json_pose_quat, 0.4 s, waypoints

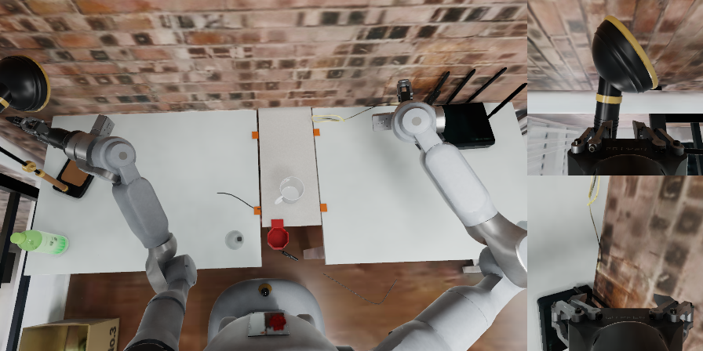R 669 -438 284, 62 -31 -72, 78 17 60, 101. L 575 620 412, 39 92 -4, -3 -3 -100, 31. Camera 168 5 1148, 31 -1 -95, -4 -100 0
{"right": {"position": [0.669, -0.438, 0.284], "rotation": [0.360, 0.636, 0.673, 0.108], "gripper": 0.101}, "left": {"position": [0.575, 0.620, 0.412], "rotation": [0.680, -0.705, 0.149, -0.134], "gripper": 0.031}}

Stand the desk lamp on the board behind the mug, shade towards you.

{"left": {"position": [0.586, 0.614, 0.433], "rotation": [0.704, -0.690, 0.149, -0.078], "gripper": 0.032}}
